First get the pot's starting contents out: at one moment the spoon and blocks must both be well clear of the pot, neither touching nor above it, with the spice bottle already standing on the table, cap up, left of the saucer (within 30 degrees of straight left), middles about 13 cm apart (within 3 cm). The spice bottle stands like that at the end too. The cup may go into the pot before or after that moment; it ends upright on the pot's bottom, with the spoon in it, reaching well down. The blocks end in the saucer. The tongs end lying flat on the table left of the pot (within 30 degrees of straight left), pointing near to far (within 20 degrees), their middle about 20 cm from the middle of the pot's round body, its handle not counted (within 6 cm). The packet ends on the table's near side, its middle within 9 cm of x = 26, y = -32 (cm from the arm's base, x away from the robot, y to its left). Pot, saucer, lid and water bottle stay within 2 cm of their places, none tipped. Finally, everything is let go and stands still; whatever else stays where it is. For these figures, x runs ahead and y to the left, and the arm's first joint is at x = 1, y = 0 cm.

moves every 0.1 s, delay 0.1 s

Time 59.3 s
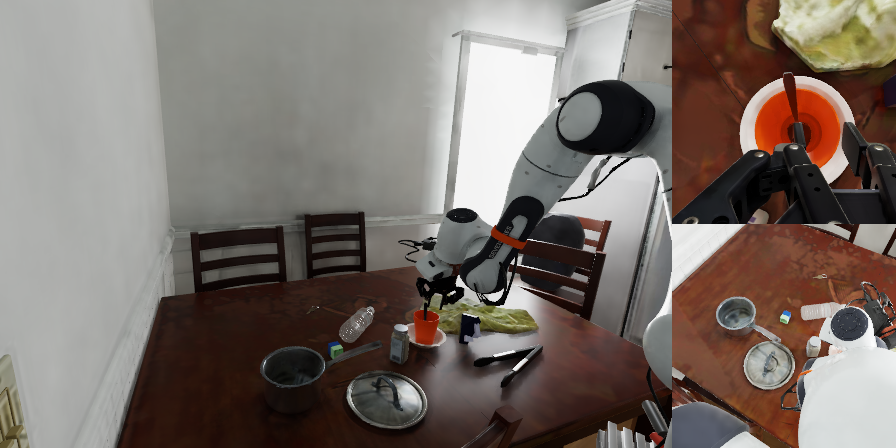C512 R580618492502591541595511470034e615488386

R504490489479498508500
R502491491476498509500
R501490495474499510500
R498493499478499510500
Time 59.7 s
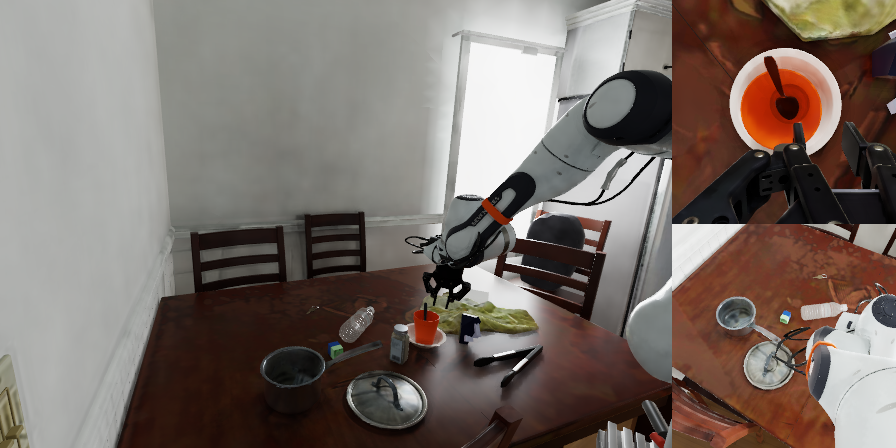C512 R584615488495599517594510467034e624487386

R494497502482498510500
R490502503489498508500
R489504503493498506500
R488504502496498505500
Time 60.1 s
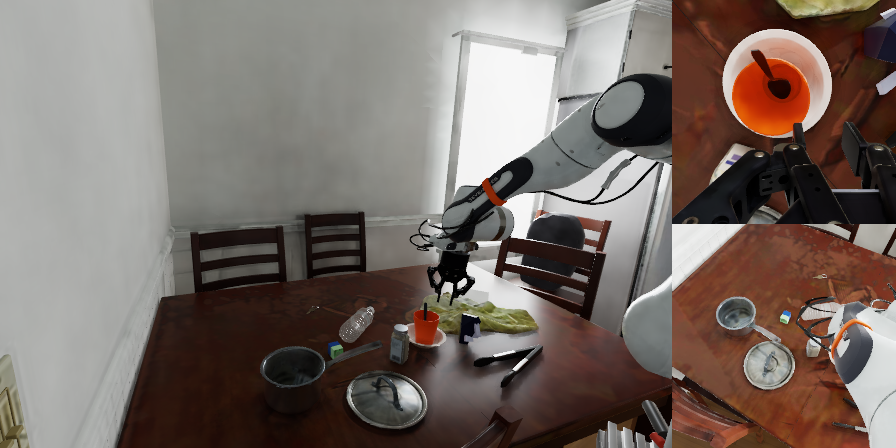C512 R585614488491599507593511466034e627489388

R489502501497498504500
R490501501497499504500
R492500501497499503500
R494500502498499503500
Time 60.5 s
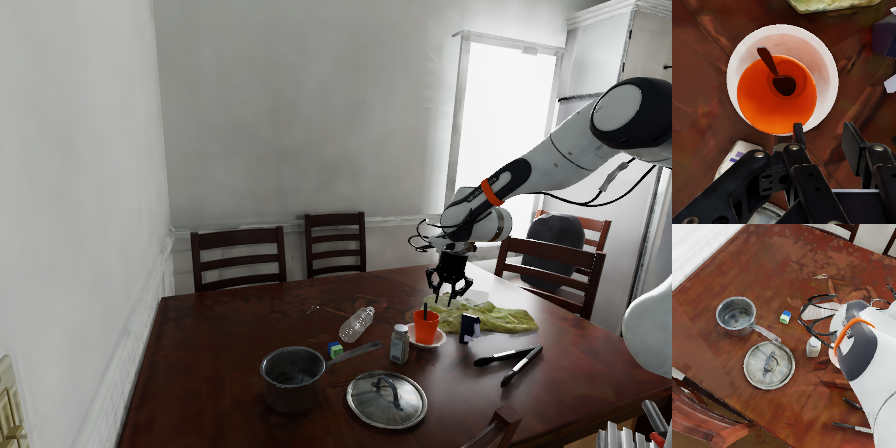C512 R583614488489599505593512466034e628490389

R496501502
R497501501
hold
hold
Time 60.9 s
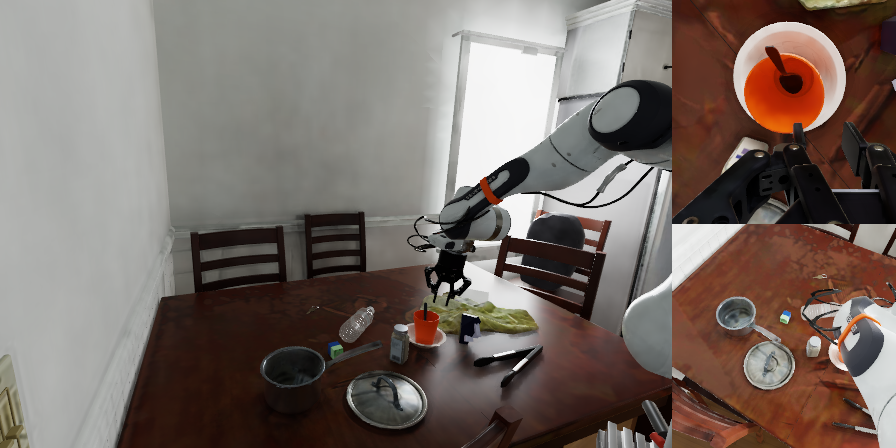C512 R582615489487599504593514467034e628491390

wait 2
R501504502
R501509506
R503520509
R505530512
